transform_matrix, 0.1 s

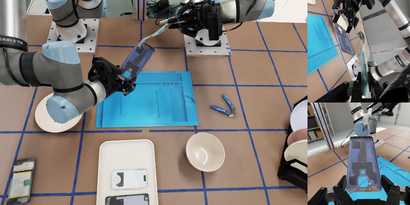R 399 -57 205, -73 50 -47, 60 80 -7, 76. L 259 105 321, -13 -93 -35, -28 -31 91, 16. Camera 853 -12 814, -48 7 -88, 4 100 7
right matrix: -0.342 0.597 -0.726 0.399 0.327 0.800 0.503 -0.057 0.881 -0.065 -0.469 0.205; gripper: 0.076
left matrix: 0.953 -0.275 -0.126 0.259 -0.212 -0.310 -0.927 0.105 0.216 0.910 -0.353 0.321; gripper: 0.016

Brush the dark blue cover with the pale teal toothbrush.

right matrix: -0.491 0.752 -0.440 0.447 0.568 0.660 0.493 -0.052 0.660 -0.008 -0.751 0.209; gripper: 0.036
left matrix: 0.959 -0.249 -0.137 0.317 -0.219 -0.341 -0.914 0.116 0.181 0.907 -0.381 0.272; gripper: 0.000
